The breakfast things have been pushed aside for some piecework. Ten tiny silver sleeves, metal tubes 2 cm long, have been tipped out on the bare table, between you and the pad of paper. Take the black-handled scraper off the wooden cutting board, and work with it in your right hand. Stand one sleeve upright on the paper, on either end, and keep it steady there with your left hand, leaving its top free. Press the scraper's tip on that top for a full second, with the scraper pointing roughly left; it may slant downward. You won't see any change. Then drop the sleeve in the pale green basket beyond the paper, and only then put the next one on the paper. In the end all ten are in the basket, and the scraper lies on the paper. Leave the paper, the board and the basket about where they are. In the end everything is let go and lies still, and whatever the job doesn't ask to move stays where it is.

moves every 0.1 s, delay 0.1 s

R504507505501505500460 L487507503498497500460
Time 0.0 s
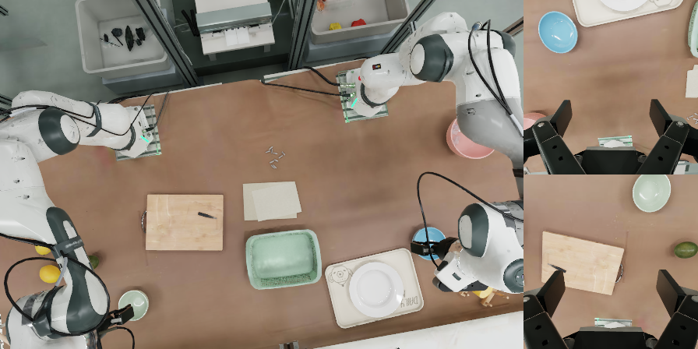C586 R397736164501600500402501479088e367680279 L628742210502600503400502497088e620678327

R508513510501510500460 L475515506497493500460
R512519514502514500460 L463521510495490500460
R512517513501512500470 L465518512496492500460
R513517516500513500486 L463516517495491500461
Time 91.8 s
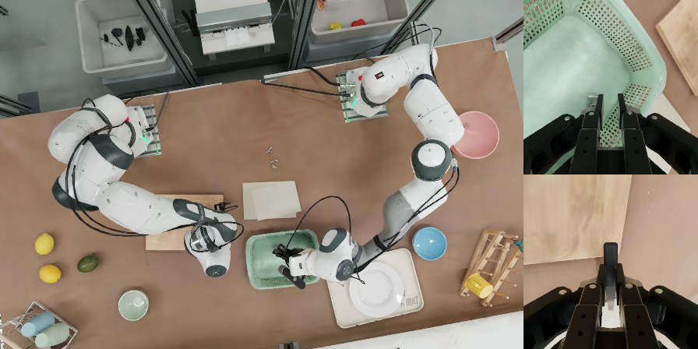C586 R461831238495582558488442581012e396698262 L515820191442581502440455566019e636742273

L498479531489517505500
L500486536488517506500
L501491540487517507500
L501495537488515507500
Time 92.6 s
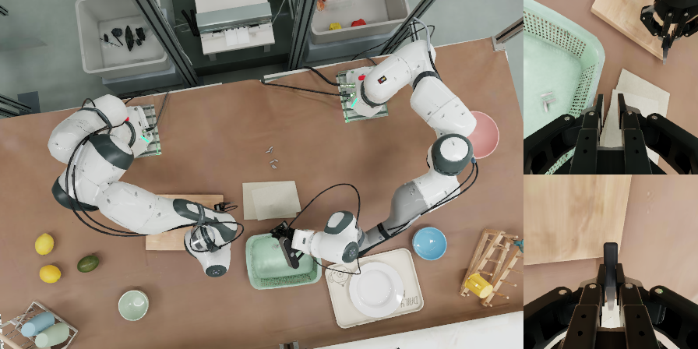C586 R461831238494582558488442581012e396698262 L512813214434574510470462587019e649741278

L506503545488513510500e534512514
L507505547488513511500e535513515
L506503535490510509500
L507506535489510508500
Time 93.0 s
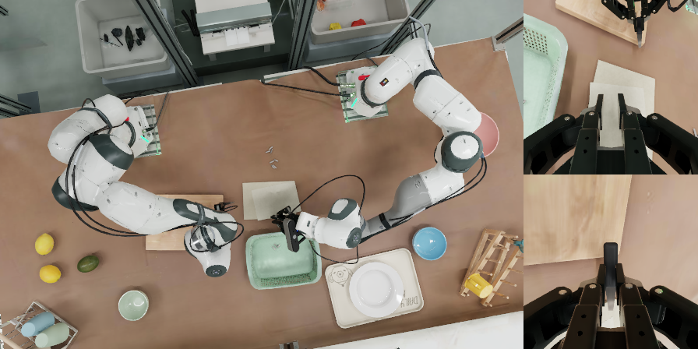C586 R461831238494582558488442581012e396698262 L513814228429569514485466593019e657744281

L508508536489511508500
L508510542488512509500
L507508533490509508500
L507509535491510509500
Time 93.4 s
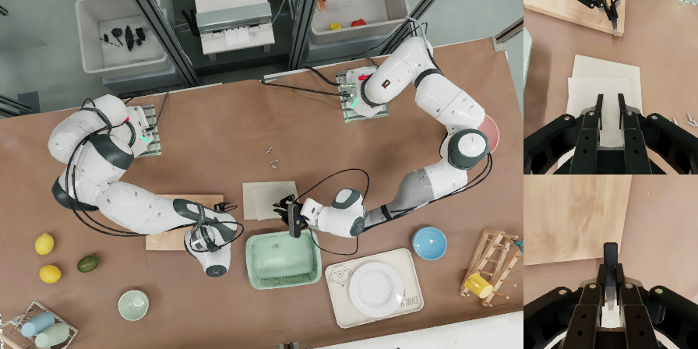C586 R461831238494582558488442581012e396698262 L515817239427567517497471596019e663747284

L507511537490512509500e520515513
L506512540490514510500e519514512
L506514543490516510500
L506515545491517511500
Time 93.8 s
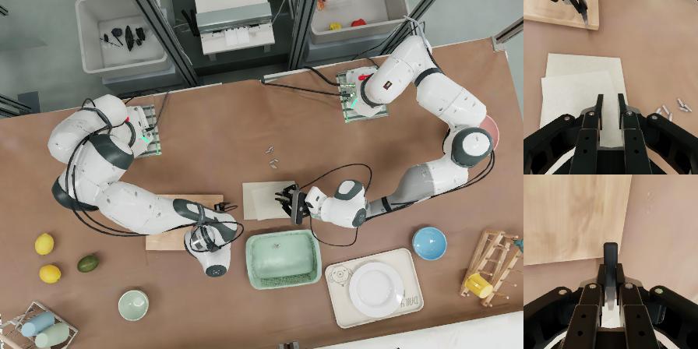C586 R461831238494582558488442581012e396698262 L517820250426563524512478597019e668751287

L505512540492515510500
L505513541493516510500e512515509
L506514543493518510500e510512508
L506513538494516508500
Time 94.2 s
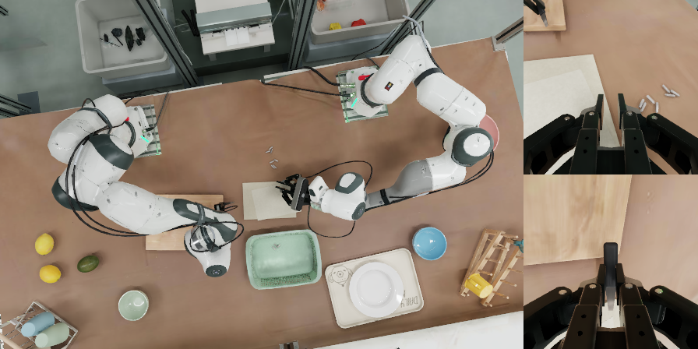C586 R461831238494582558488442581012e396698262 L518824263425558532530486594019e671756289

L507515540494517508500
L507515540494517508500
L506513537495516509500e503503503
L505513534497514509500e502501501
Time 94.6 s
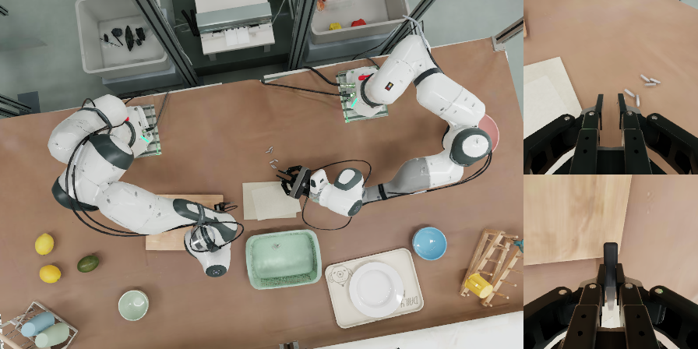C586 R461831238494582558488442581012e396698262 L520829274429556543546492588019e672758290

L505514529497512508500
L506515524496510505500
L504514520497508504500e497494497
L502511516497506504500e496491496
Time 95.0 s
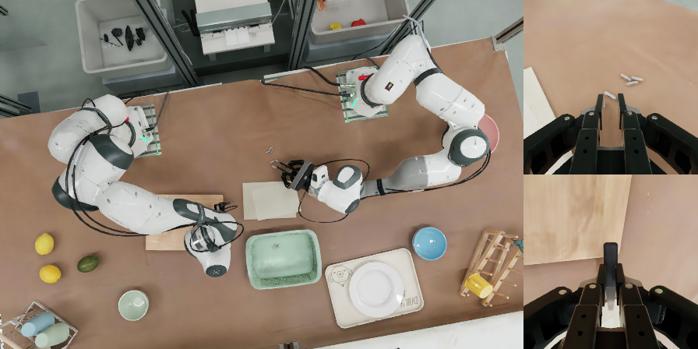C586 R461831238494582558488442581012e396698262 L521832281430552549556497583019e672760290

L502512512498505503500
L502514507497503502500
L502515503497502501500
L502515501e492486493
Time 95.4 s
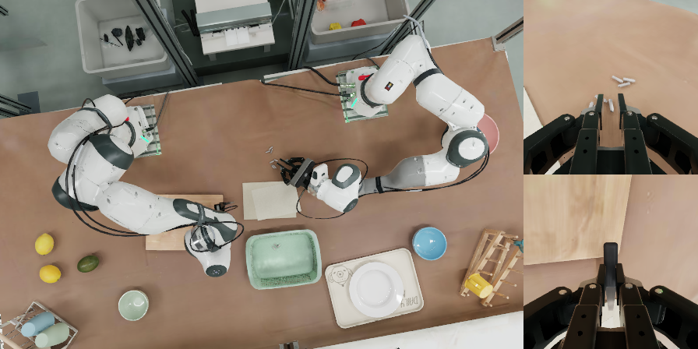C586 R461831238494582558488442581012e396698262 L521834284431550552559498581019e671760290

L501516499e491485492
L501516497
L503515495497500499500
L504513494496500498500
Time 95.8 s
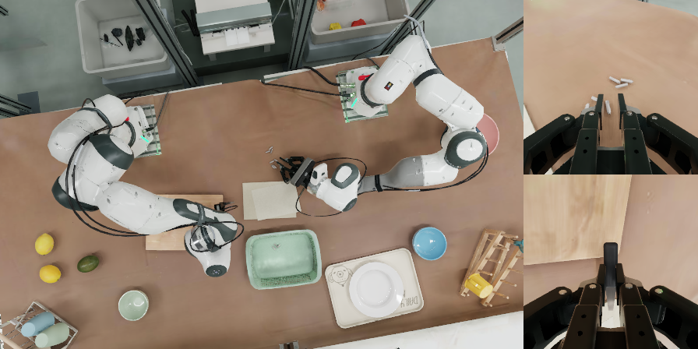C586 R461831238494582558488442581012e396698262 L521836286430547553560498580019e671761289

L504511494496500498500e493482493
L504511495496500498500
L504511495495500498500
L505510495496500497500
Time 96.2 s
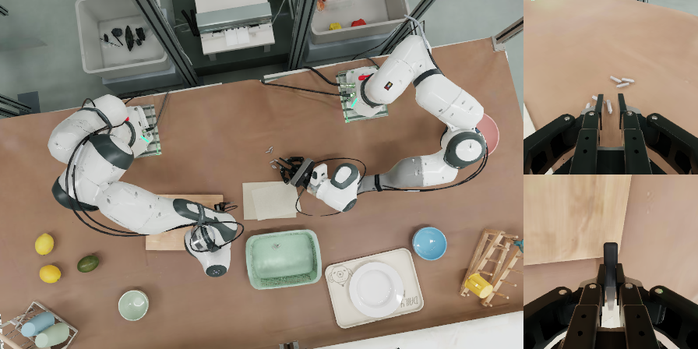C586 R461831238494582558488442581012e396698262 L521837285429547553559499581019e670760288

L504507497497500497500
L503503499
L502501500
L501500502
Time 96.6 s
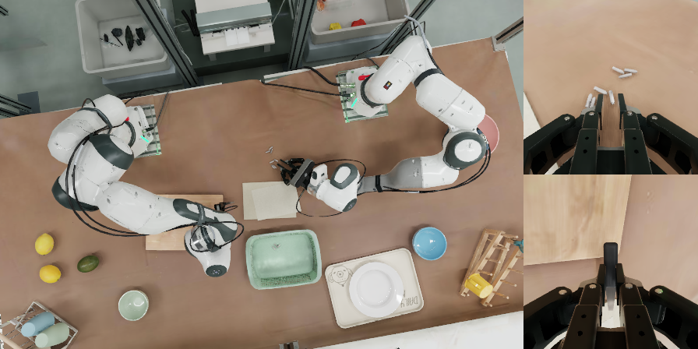C586 R461831238494582558488442581012e396698262 L522839283431551551559500580019e669756287

L499498503
L499498503
L498497503
L498497503
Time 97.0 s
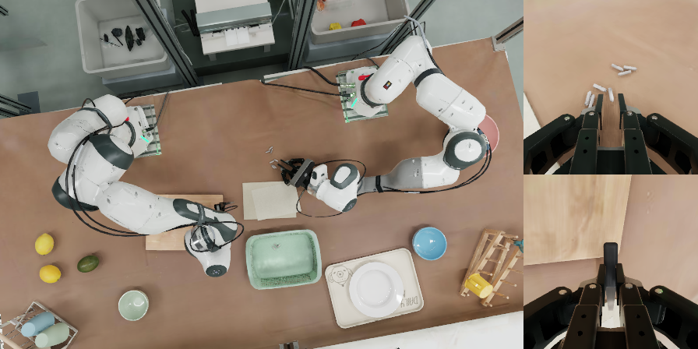C586 R461831238494582558488442581012e396698262 L522839284431552551560499580019e668755287

L498497502
L499497501
L499497500
L499498499
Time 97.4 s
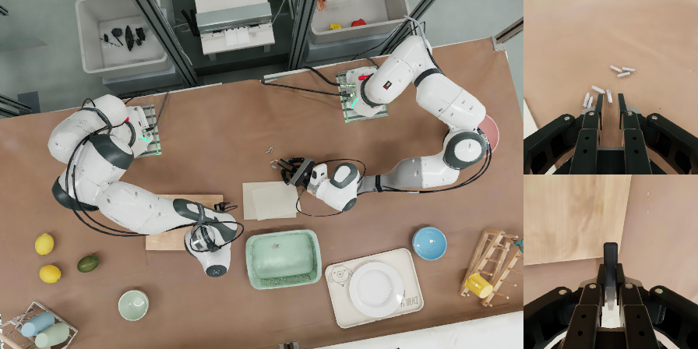C586 R461831238494582558488442581012e396698262 L522839284431551551559499580019e668755287

L499498499
L499498500
L498498500
L498498501
hold
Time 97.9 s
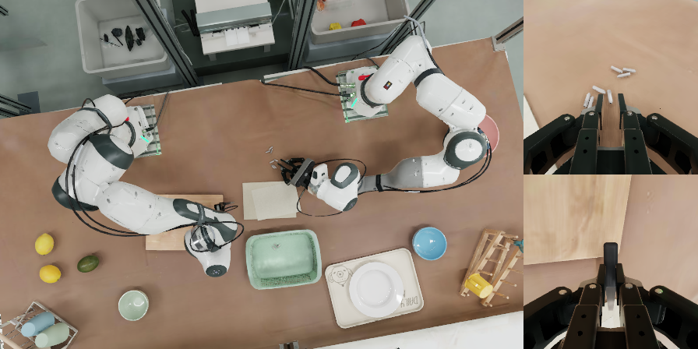C586 R461831238494582558488442581012e396698262 L522838284430550551559499581019e669756287

hold
hold
hold
hold
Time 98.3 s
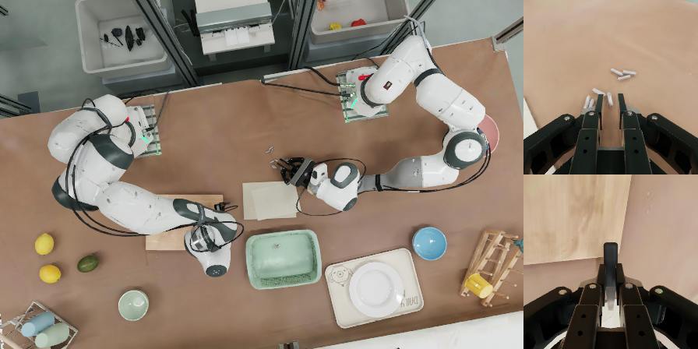C586 R461831238494582558488442581012e396698262 L521838285430549552559499581019e669757287

L497502502
L493504505
L492504505
L490506506
L489507506e486494489
L489509507e484492489
L490509506
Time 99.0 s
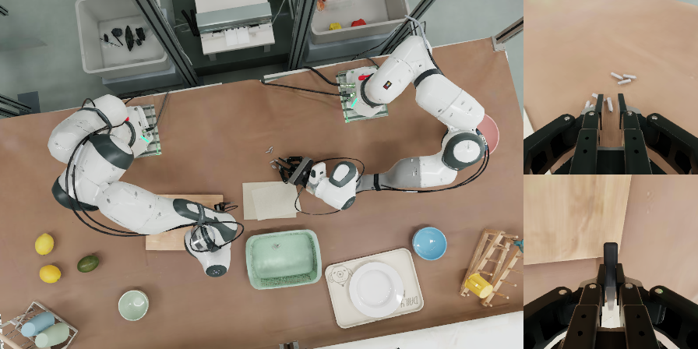C586 R461831238494582558488442581012e396698262 L519838286429549551559500581019e667757286

L494510505
L497511503
L500512501
L501512499
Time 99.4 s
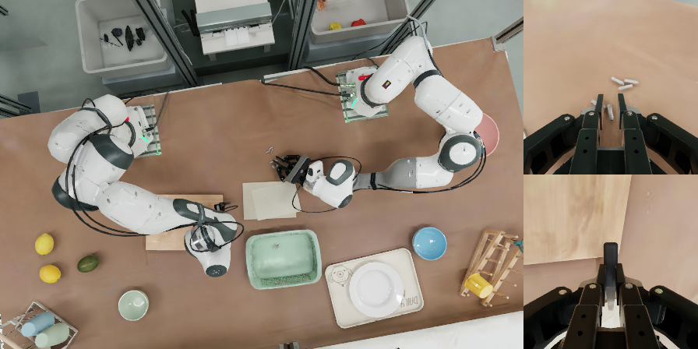C586 R461831238494582558488442581012e396698262 L517839288429548552559500581019e666757285

L500510499e490489493
L500508498e490488493
L499508498
L500508498498501497500
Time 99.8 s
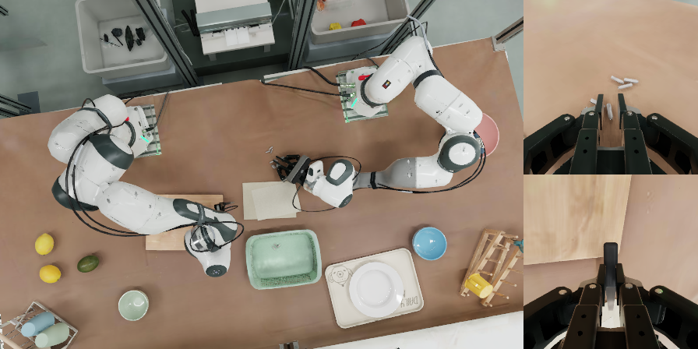C586 R461831238494582558488442581012e396698262 L517840288429547552559500581019e665757285

L501509498498501497500
L502508498498501497500
L503507497498501497500
L503504497499501497500
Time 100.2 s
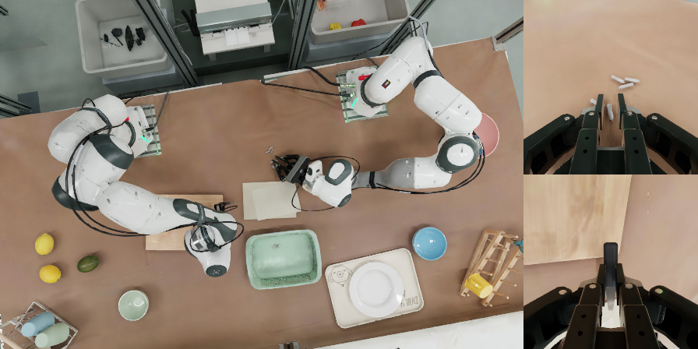C586 R461831238494582558488442581012e396698262 L517842288429549551559500581019e664756284

L503502498
hold
hold
L499499502
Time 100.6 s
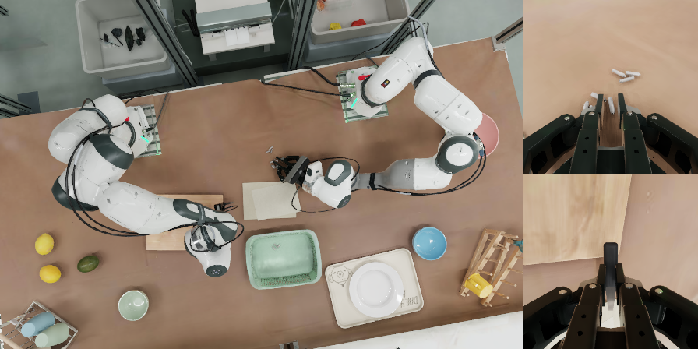C586 R461831238494582558488442581012e396698262 L517842287431551551559500580019e663754283

L499499502
L499499502
L499499502
L499499502
L499499502
L499499502
L499499502
L499499502
L499499502
L500500502
L500502502
L501503501
L502505501
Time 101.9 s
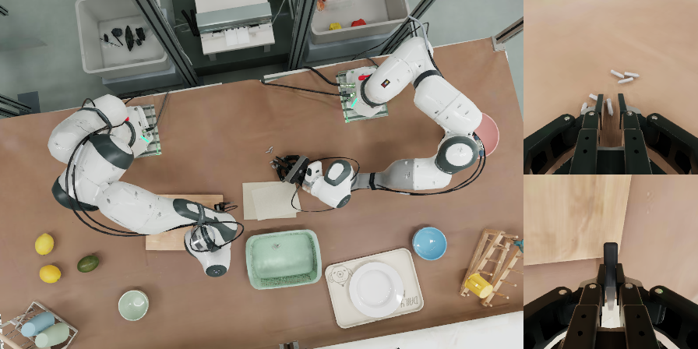C586 R461831238494582558488442581012e396698262 L517842288431550552560499580019e663754283

L502505500
L502505500
L502505500
L502505500
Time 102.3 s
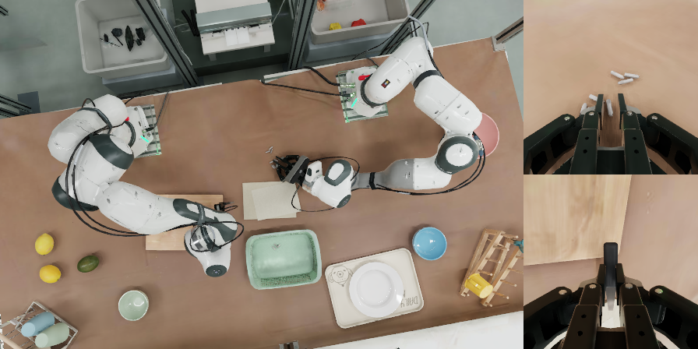C586 R461831238494582558488442581012e396698262 L517842288430549552559499581019e663755283

L502505500
L502505500
L502505500
L502505500
L502505500
L502505500
L502505500
L502505500
L502505500
L502505500
L502505500
L502505500
L502505500
L502505500499500500481
L502505500499500500481
L502505500499500500483
L503505500
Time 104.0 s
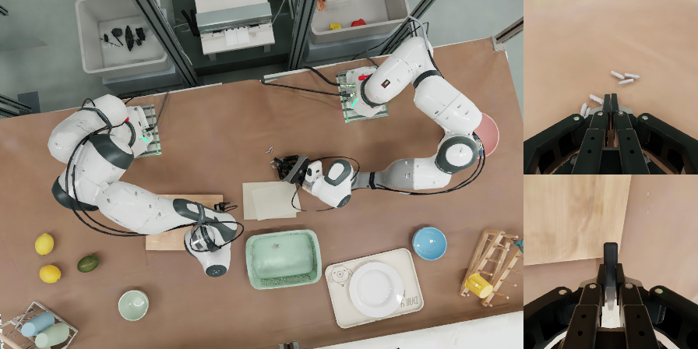C586 R461831238494582558488442581012e396698262 L517842288430549552559499581004e663755283

L503505500
L503505500
L503505500
L503505500
L503505500
L503505500
L502496500496499497496
L502487500495498494496
L497480491492493489496
L492473481489488484496
L488474470489487482496
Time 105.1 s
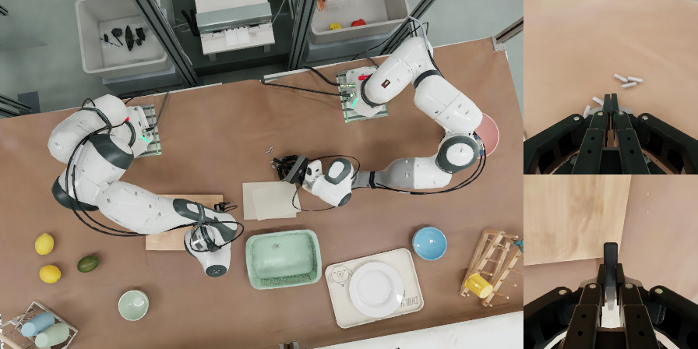C586 R461831238494582558488442581012e396698262 L515839285428551546553498585004e661750283

L485478464489487482496
L483482460490487483496
L487486468492491488496
L484486465494490489496
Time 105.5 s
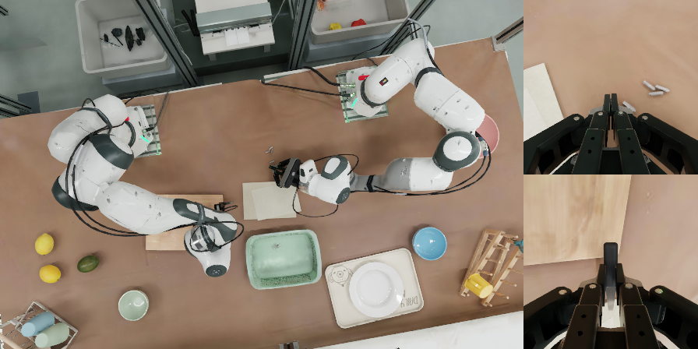C586 R461831238494582558488442581012e396698262 L511835277430563535543497590004e653737280

L481485460495488490496
L477482453496485491496
L480484463496488492496
L479484462496488492496
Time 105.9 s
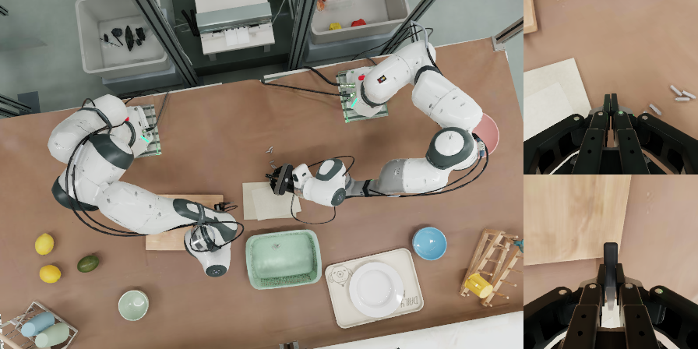C586 R461831238494582558488442581012e396698262 L507833268432569526533497595004e644729279

L478483459496487491496
L475482453496485490496
L479483462496488492497
L477480461496487491497
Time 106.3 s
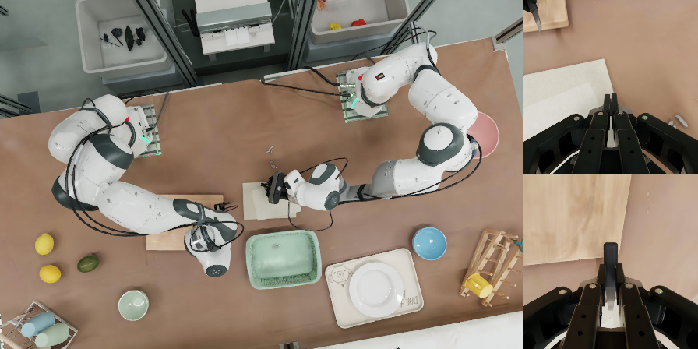C586 R461831238494582558488442581012e396698262 L501832256435574517520495598004e633722279

L476478459496486491497
L474477454496484491496
L477478463496488493497
L482479475509475494497
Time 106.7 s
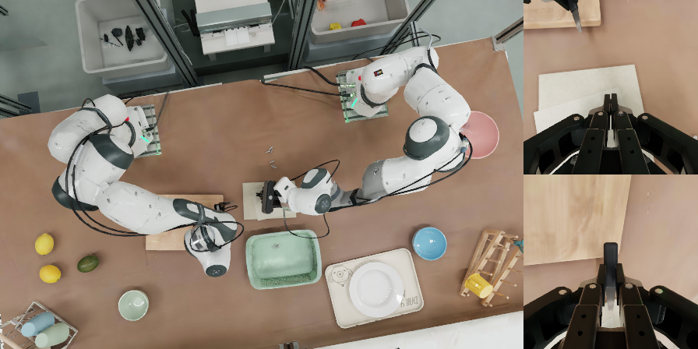C586 R461831238494582558488442581012e396698262 L497830246440579508507495600004e623716281

L488482487523461495497
L493485493533449495497
L495486495537444495496
L495485496539443495497
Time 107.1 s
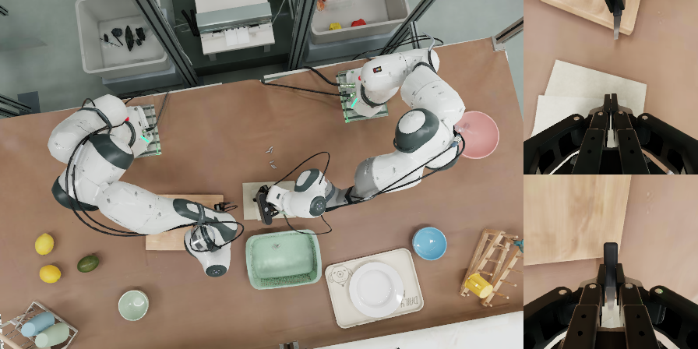C586 R461831238494582558488442581012e396698262 L495830243440580507464465586004e616711284

L494484497539442495497
L494484498539442495497
L494484498540442495497
L493483499540442496497
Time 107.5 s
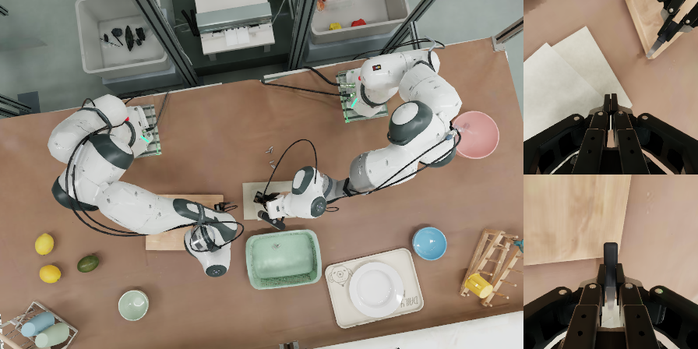C586 R461831238494582558488442581012e396698262 L495830243440580506427443537004e611708286

L492483498540442496497
L492482498540442496497
L491482498541443496497
L490481499541443497497
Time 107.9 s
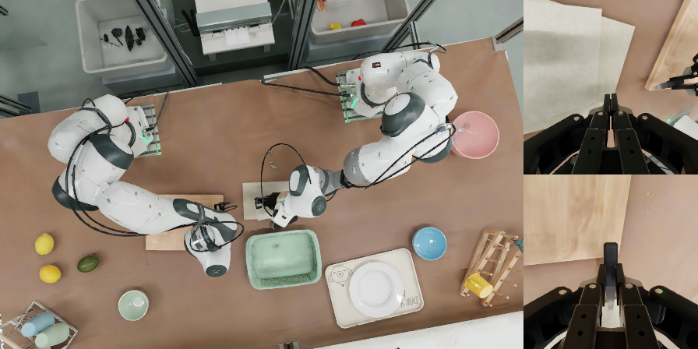C586 R461831238494582558488442581012e396698262 L496830243441581505424446463004e606704290

L490481499541442497497
L490481499541442498497
L490481500541442498497
L494487500527455492497
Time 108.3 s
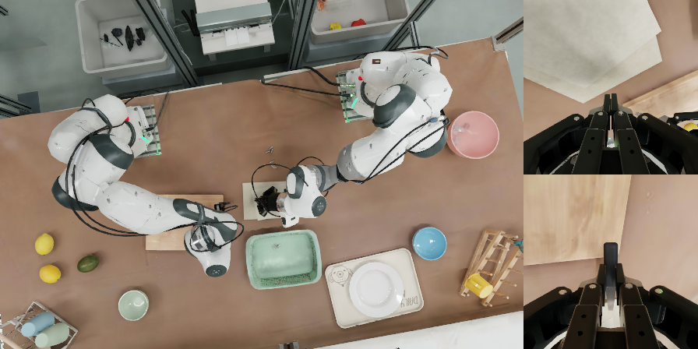C586 R461831238494582558488442581012e396698262 L496830243442581505471484406004e598701295

L499493500515469486497
R510502501 L501498501506480483497
R520505503 L500500502502485482497
R530508504 L497502502501491488497
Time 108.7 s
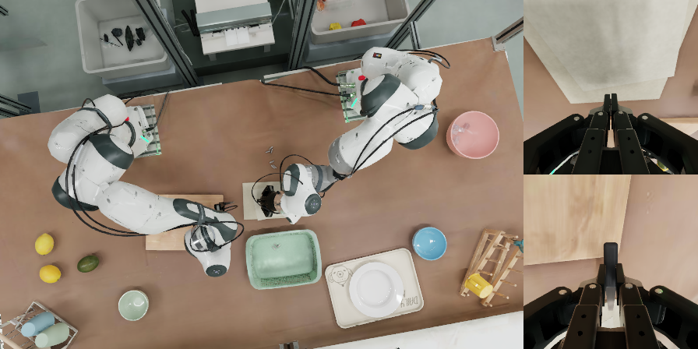C586 R461831239494582557488442581012e397699262 L500835243455589501498500400004e591699300

R539510504 L494504502500496494497
R544513503 L494503502
R543515501 L495502501
R537516499 L494501501
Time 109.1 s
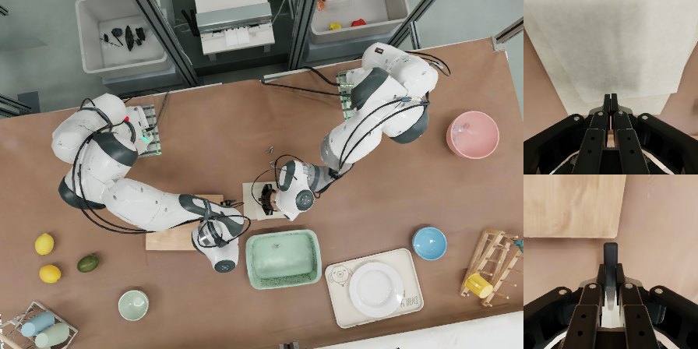C586 R469831241493583556487444582012e400700262 L501838244460592500502501400004e586700303

R527514497 L494500502
R518511496 L494499502
R513508496 L494499502
R511506497 L494499503
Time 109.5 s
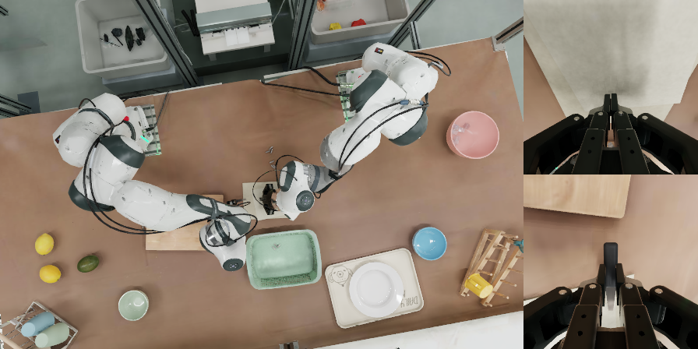C586 R473833241493583556487444582012e403703261 L502841244461592501503502400004e585701302

R511505497 L493499504497501501497
R511505498 L493498504497501501497
R510505499 L492497504497501502497
R507504500 L492497504498501502497
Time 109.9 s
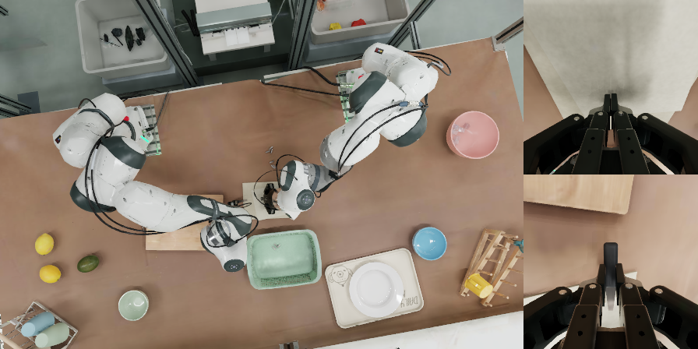C586 R475834240494583556487444582012e403704260 L503842245462592501503502400004e585701302

R503502501 L493499505498501502497
L494500506
R499496501 L494501506
R499495501 L495502507
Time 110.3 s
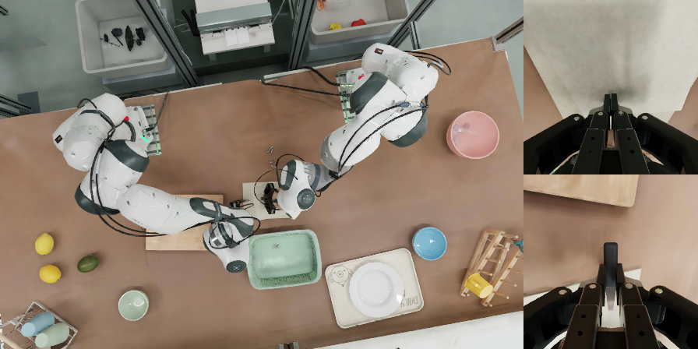C586 R476836240494582557488442581012e404707259 L503842245461592500504501400004e586701301

R499496501 L496503507
R499497502 L496504508
R499498502 L496504508
R499498502 L496504508
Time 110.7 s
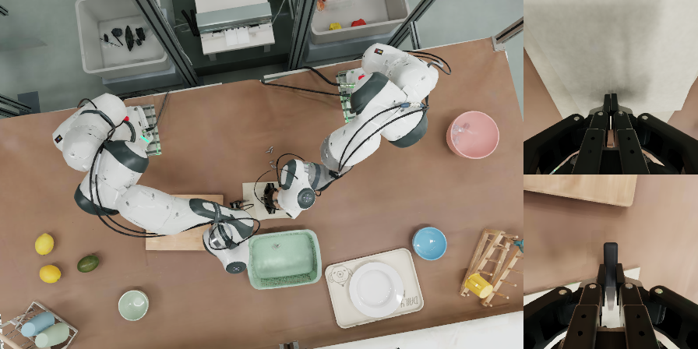C586 R476835240494581558488442581012e404707259 L503842245461592499503501400004e586701301

R498498501 L496504508
R498498501 L496504508
R498498501 L496504508
R498498501 L496504508
R498499501 L496504508
R498499502 L496504508
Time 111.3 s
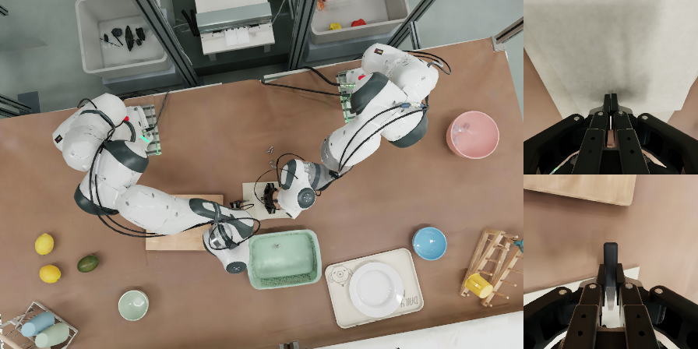C586 R476835240494582558488442581012e404707259 L503842245461592499503501400004e586701301

R498500502 L496504508
R498501502 L496504508
L496504508
L496504508
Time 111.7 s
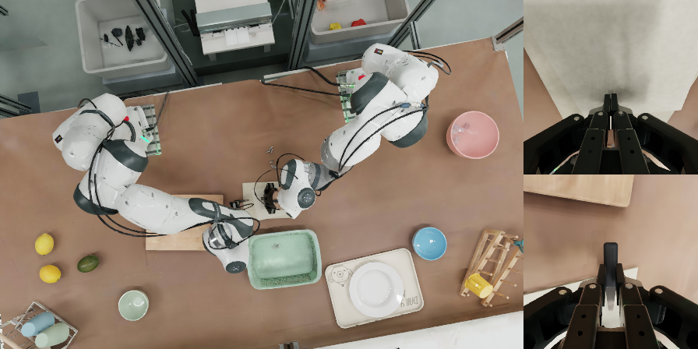C586 R476834241494581558488442580012e404706259 L503842245461592499503501400004e586701301

L496504508
L496504508
R501501498 L496504508
R501501498 L496504508
R501501498 L496504508
L496504508
L496504508
L496504508
L496504508
L496504508
L496504508
L496504508
R509500501 L497506508
R517499502 L498507509
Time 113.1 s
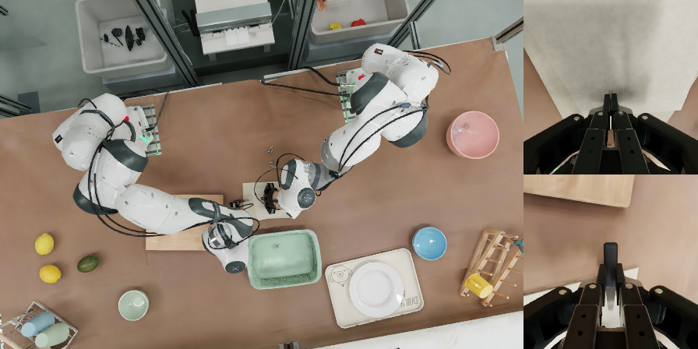C586 R476835241494582558488442581012e404706259 L503842245461592499503501400004e586701301

R525498502 L498507509
R530498501 L498507509
R526500499 L498507509
R524503499 L498507509
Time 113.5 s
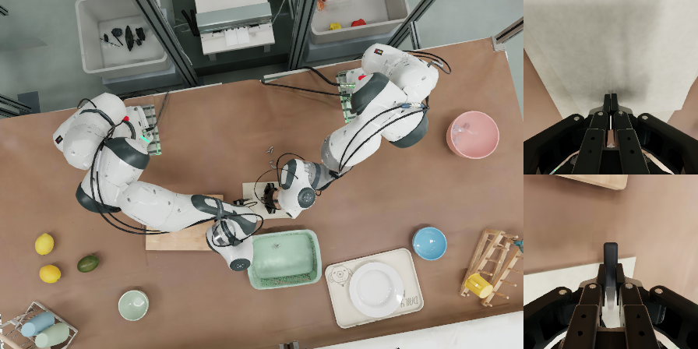C586 R481833242495583556487444582012e405706260 L503842245461592499503500400004e586701301

R521505498 L498507509
R519505498 L498507509
R517504498503500502490 L498507509
R514506499503500502490 L498507509
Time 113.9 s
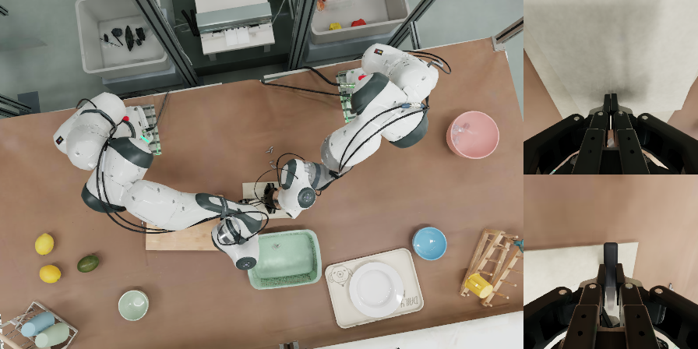C586 R487833242495583555487445582012e408708260 L503842245461592499503500400004e586701301

R511507499503500502490 L498507509
R507509500 L498507509
R504510500 L498507509
R502510499 L498507509
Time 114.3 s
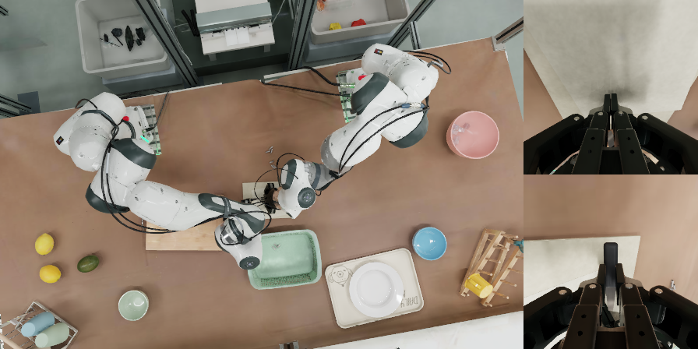C586 R488834243495583556487444582012e409710260 L503842245461592499503500400004e586701301

R502510499 L498507509
R503508498 L498507509
R503507497 L498507509
R504506497 L498507509
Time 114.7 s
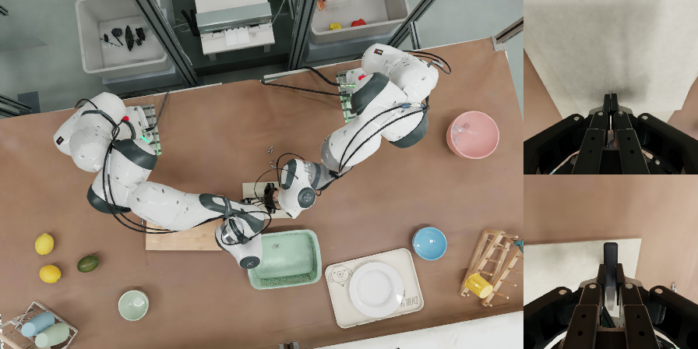C586 R488835243495582556487443582012e409711260 L503842245461592499503500400004e586701301

R504505497 L498507509
R504505496 L498507509
R504505496 L498507509
R504505497 L498507509
R502504498 L498507509
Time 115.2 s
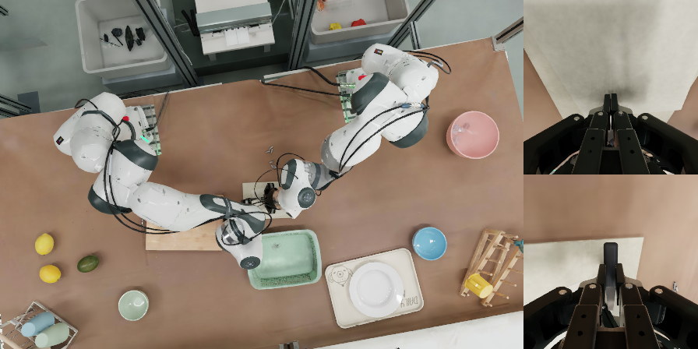C586 R489836243495582557488443581012e410712259 L503842245461592499503500400004e586701301

R500502499 L498507509
L498507509
R498498500 L498507509
R498497500 L498507509
